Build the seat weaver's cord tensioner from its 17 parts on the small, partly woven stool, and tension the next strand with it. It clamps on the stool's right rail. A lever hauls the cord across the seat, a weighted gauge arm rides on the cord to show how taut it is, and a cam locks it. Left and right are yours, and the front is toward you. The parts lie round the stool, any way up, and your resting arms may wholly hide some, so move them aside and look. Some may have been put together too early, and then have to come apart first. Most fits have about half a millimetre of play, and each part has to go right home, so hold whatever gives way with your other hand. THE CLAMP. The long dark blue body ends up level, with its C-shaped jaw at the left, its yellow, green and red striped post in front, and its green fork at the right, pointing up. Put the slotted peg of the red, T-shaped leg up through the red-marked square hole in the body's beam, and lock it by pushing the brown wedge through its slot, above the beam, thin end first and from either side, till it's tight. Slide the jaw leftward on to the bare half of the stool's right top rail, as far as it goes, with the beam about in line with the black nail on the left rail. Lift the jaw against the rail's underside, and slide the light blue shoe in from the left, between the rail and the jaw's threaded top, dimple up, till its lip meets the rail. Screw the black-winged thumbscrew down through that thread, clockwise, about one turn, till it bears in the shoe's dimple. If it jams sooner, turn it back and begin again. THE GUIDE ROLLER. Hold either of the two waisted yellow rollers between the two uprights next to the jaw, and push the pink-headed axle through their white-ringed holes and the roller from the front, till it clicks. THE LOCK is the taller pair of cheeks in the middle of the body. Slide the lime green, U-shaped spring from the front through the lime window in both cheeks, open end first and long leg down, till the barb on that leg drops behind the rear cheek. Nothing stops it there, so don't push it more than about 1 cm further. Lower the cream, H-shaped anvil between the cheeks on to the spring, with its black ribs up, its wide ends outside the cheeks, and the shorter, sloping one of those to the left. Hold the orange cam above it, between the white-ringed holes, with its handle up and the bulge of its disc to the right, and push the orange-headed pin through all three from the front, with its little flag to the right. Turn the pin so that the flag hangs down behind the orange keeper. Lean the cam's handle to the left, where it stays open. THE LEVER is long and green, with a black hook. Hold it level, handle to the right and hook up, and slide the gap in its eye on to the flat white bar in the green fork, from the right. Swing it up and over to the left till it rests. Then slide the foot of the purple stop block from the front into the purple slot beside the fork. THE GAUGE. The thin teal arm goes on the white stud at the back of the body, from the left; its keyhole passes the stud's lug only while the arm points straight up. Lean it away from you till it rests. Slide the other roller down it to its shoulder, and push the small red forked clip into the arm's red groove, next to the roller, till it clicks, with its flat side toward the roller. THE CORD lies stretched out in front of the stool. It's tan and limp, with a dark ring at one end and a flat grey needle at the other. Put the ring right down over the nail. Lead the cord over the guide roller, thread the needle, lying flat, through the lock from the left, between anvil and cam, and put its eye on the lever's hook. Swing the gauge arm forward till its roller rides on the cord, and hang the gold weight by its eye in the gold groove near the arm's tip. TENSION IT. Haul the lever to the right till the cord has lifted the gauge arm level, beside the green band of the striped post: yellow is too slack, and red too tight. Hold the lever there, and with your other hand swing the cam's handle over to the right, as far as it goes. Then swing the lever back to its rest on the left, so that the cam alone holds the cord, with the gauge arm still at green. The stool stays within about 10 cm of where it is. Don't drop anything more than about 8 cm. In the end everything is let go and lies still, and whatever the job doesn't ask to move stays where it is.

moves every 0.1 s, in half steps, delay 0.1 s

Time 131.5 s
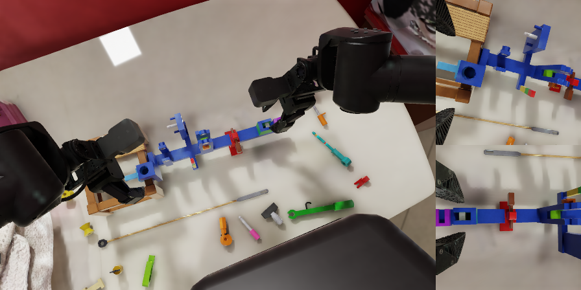C576 R531702318474596493469498595043e614601291 L450694283526596513555496416095e395589218

L499500502492464503500
L499502504494464504500e509528510
L497504501492464503500e508532507
L501506498490464503500
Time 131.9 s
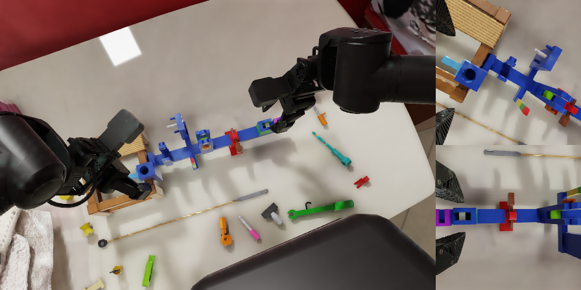C576 R531702318474596493469498595043e614601291 L450694283519597514575495434095e397592221

L499504502492462503500
L497506501492462503500
L497506501492462503500
L498506499492462503500
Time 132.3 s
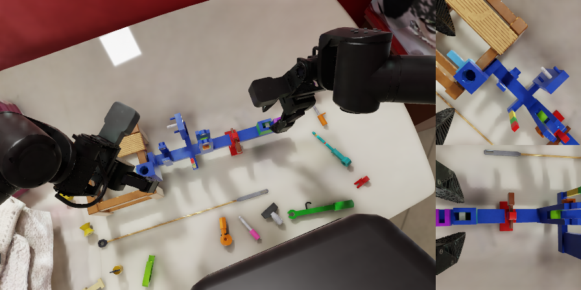C576 R531702318474596493469498595043e614601291 L450694282513598512590493457095e398596223

L498508499492464503500
L497510497492464503500
L497510497492464505500
L496510494490464505500
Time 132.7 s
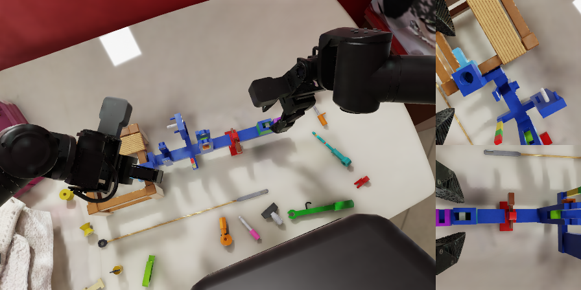C576 R531702318474596493469498595043e614601291 L450695283507599510598494483095e399598223

L498512495490464503500
L497512497492464503500
L500512496492466503500
L500512494492468503500
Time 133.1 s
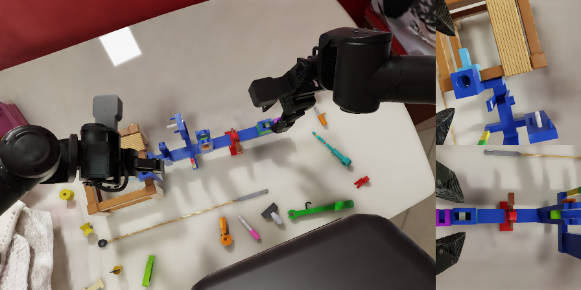C576 R531702318474596493469498595043e614601291 L449696282503600505599497510095e400600223

L500516494492470503500
L500520494493472502500e507524494
L502530494496486500500e508526497
L501536496
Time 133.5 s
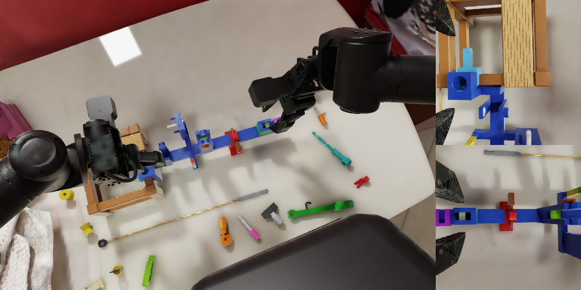C576 R531702318474596493469498595043e614601291 L449700282500600501596500530095e401604223

L501532496
L500528496
L500524496
L499520497
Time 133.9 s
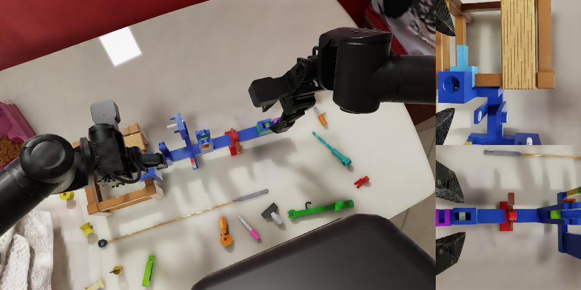C576 R531702318474596493469498595043e614601291 L449705282500600501596499529095e402606223

L499518497
L501518498
L501518498
L499512497
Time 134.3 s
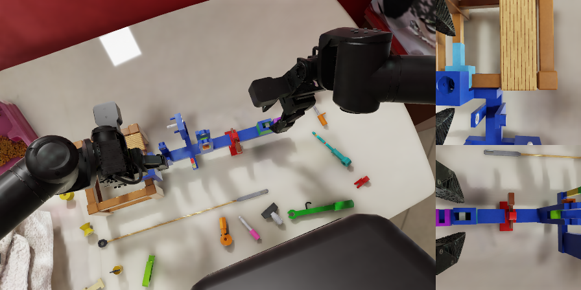C576 R531702318474596493469498595043e614601291 L450708282500600501596499529095e402607224

L499506497
L499504497
L499504497499498502485
L499504497500498500485
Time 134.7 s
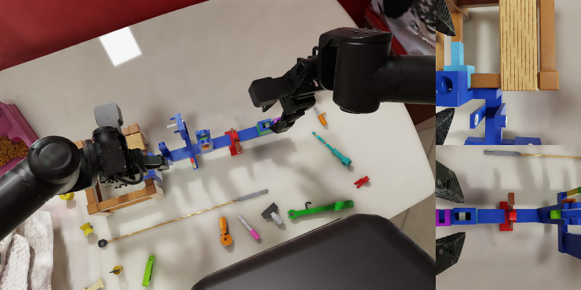C576 R531702318474596493469498595043e614601291 L449709282500600500595500530093e403608224

L501502498500500500488
L499502497500500500494
hold
hold
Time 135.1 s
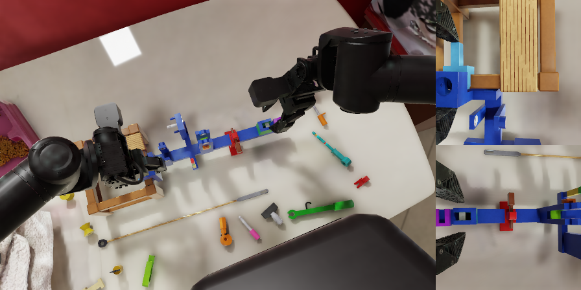C576 R531702318474596493469498595043e614601291 L449709282500600501595500530081e403608224

hold
L500500500500500500487
L500500500500500500487
L500500500500500500489
L502498501500500500491
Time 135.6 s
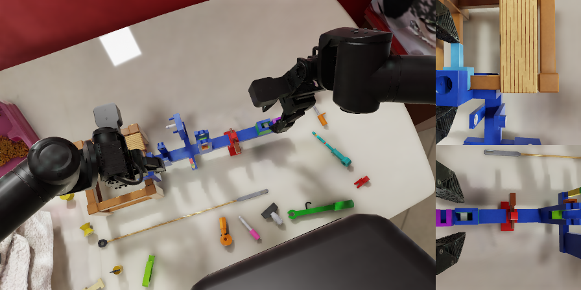C576 R531702318474596493469498595043e614601291 L449709282500600501595500530078e403608224

L502498501500500500491
L503498499500500500491
hold
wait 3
L502500501500500500517
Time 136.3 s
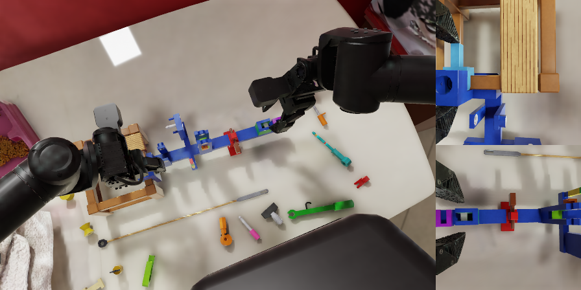C576 R531702318474596493469498595043e614601291 L449709281500600500595500530078e403608224

L502500501500500500518
L499500502500500500515
L495500502500500500508
L495500502
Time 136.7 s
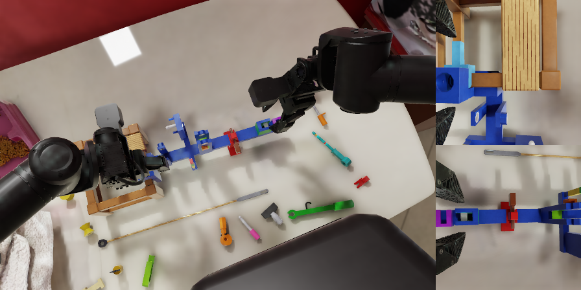C576 R531702318474596493469498595043e614601291 L450709281500600500595500530093e403608224

L497500503
L497500503
hold
L499470502
L499440502
L498424506
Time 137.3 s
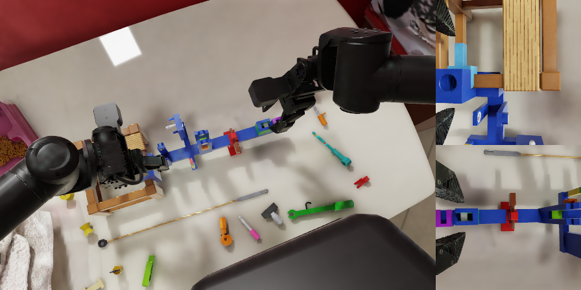C576 R531702318474596493469498595043e614601291 L450704281500600499595500530095e402606223

L499424504
L499456504
L497486503
hold
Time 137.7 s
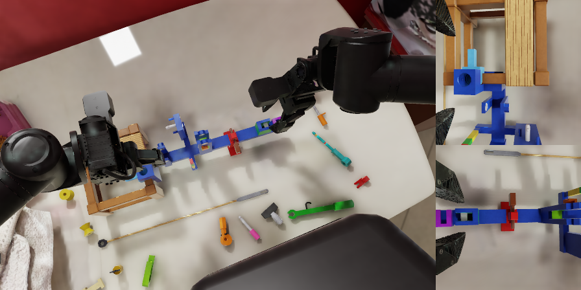C576 R531702318474596493469498595043e614601291 L450694282500600500595500530095e400602222

hold
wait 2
R502476488497512492525 L491464496500504500460
R506452474495522485525 L483430494500510500460
R489460468496522488519 L462424498502516501460
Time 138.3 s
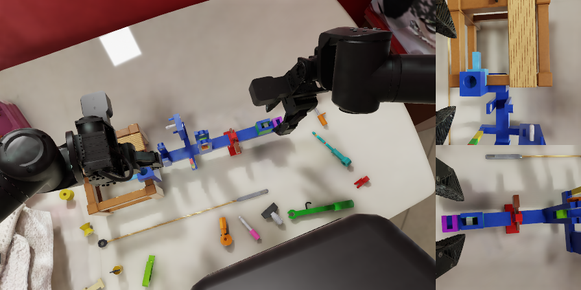C576 R533698316480598493478503597060e612602292 L448688280501600499596500526076e398600220

R488486463498522489508 L450438496502520501460
R492504465495518490500 L454456497502514501460
R491510458494518489500 L452462496502516501470
R493514457494524487500 L444462489502520501483
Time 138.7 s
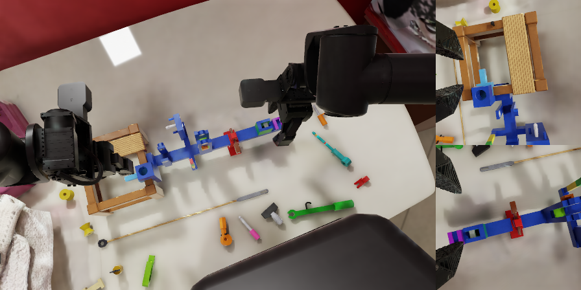C576 R533696311487599494492505600068e608605294 L440679278500600500599500514031e396594217

R489514455495518492500e461538500 L449466493502516501494e490466487
R490518449494520489500e456502519 L456500496502514501500e496482494
R497520452494528483500 L455532493499516502500
R495520447493536478500e441506520 L471528491497508501500
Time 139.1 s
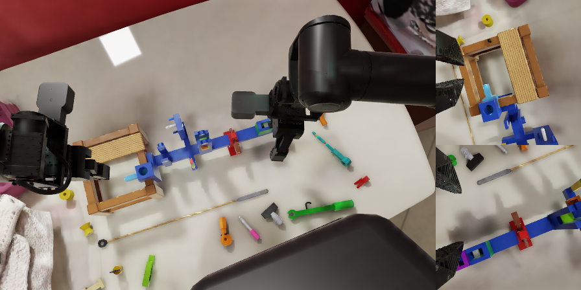C576 R532700301495600492508508599068e600610295 L430678276500600501600500499021e394590215

R497524437492540476500e445510515 L493510495
R497528430490544475500e452504514
R501530430492544471500e459500512
R508534435493542469500e467504509
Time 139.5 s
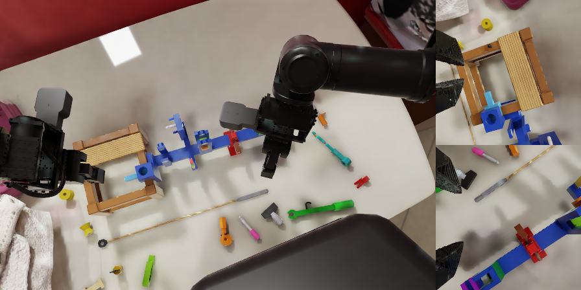C576 R531704289505599487534511593068e592611297 L428679276500600500600500499021e394590215

R509536439493534474500
R505536442493530480500
R503536437493530480500
R506540434493530480500
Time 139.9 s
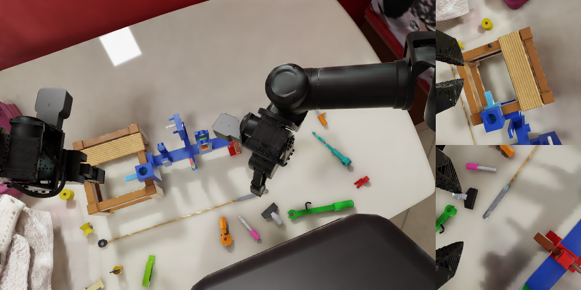C576 R532711278517596480558507581068e588614297 L429679276500600500600500499021e394590215

R505540438494526483500
R505528455494518489500
R504526467496510494500e490506498
R504530478498508495500e489502500
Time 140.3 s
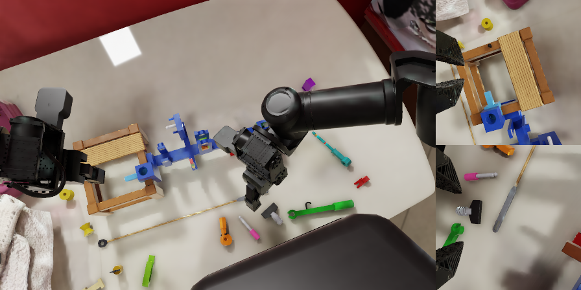C576 R532717269522594474569504572068e587619294 L429679276500600500600500499021e394590215

R506528483500506496500
R502522488500506496500
R504518484
R503516486499502497500
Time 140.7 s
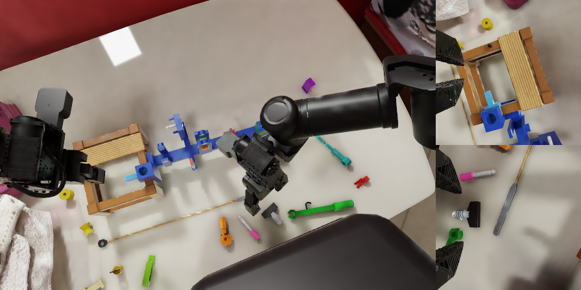C576 R533722266523593472572502569068e585620294 L429679276500600500600500499021e394590215

R502516488499504497500
R502516488
R502514488498502499500e493500502
R502512490498502499500e492498503
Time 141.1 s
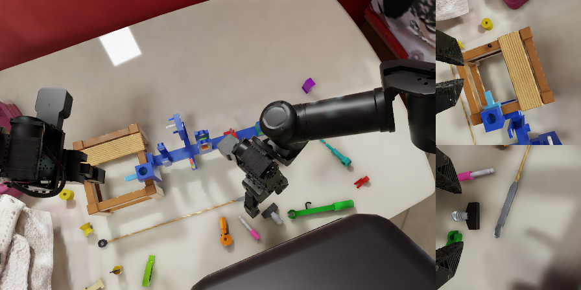C576 R534724264524593471574502567068e585621293 L429679276500600500600500499021e394590215

R501506498
hold
hold
hold
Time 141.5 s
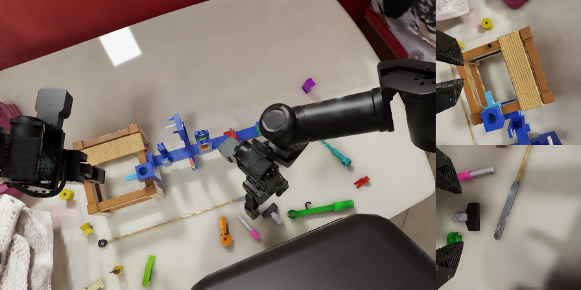C576 R534725263524593471574502567068e583621293 L429679276500600500600500499021e394590215

R503520493495502496500
R508540486490504492500
R511542483492504493500
R511536483495502496500
R510530485
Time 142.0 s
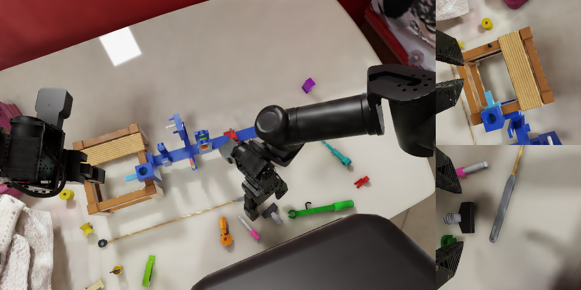C576 R535732262526590466576502565068e580624292 L429679276500600500600500499021e394590215

R509528487
R506516490
R505506493
R501502496498500499460
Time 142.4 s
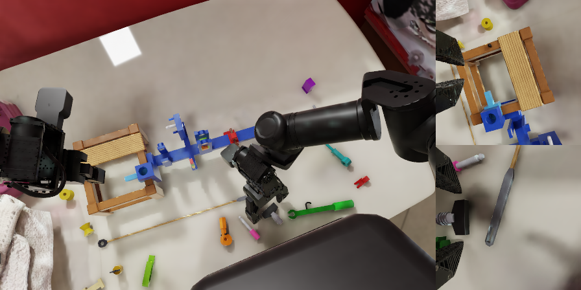C576 R536736260527590465576502565068e578626290 L429679276500600500600500499021e394590215

R501502496500500500460
R501500496500500500460
R503500497500500500460
R502500501501500498460
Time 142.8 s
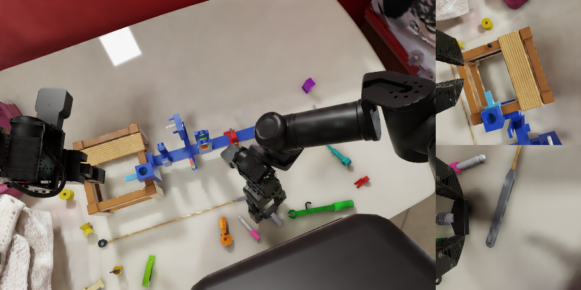C576 R536736260527590465576502565049e579626290 L429679276500600500600500499021e394590215

R500500500501500498460
R498480499
R500460500
R498450506
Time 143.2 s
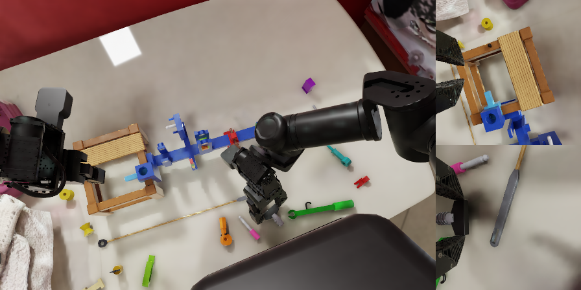C576 R537732259528589465576502565049e580625291 L429679276500600500600500499021e394590215

R498448510
R499468508
R497488507
R499498504
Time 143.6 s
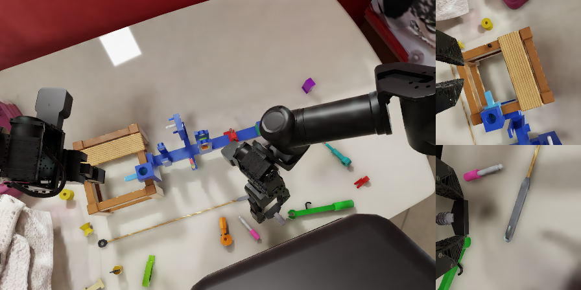C576 R537726259528590465576502565049e584621293 L429679276500600500600500499021e394590215

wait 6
R485466505503492514490
R469434509506486528490
R455434517510484536490
R452448520510484536490
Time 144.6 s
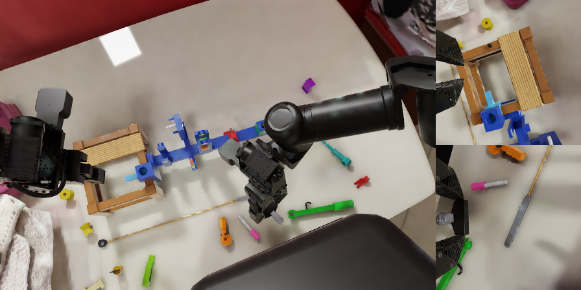C576 R532718261518594470571509570049e588618294 L429679276500600500600500499021e394590215

R447456516510484534490
R443460519510484534490
R442462518510484536490
R441464520510484534490
